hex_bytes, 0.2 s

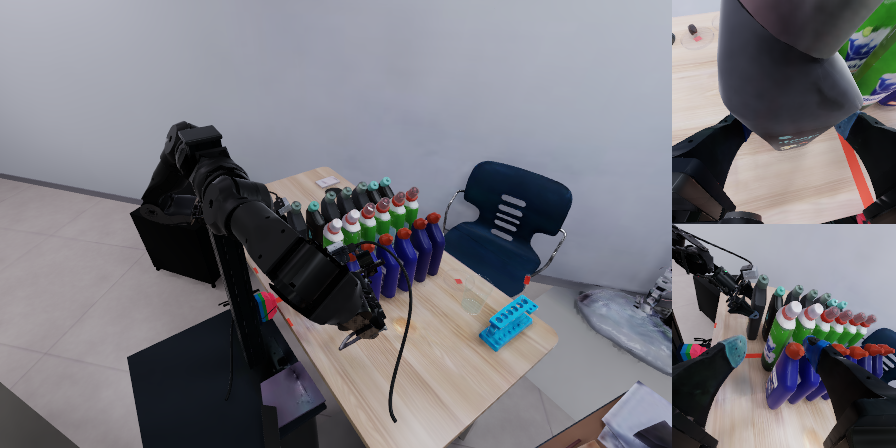R 3 507 556, -24 11 96, 90 -33 27, 57. L -119 654 815, 79 52 32, 37 0 -93, 75. Camera 784, 0 60 80, 100 0 0

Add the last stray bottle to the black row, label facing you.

80080080080080080061C7C380E8218008008009FD
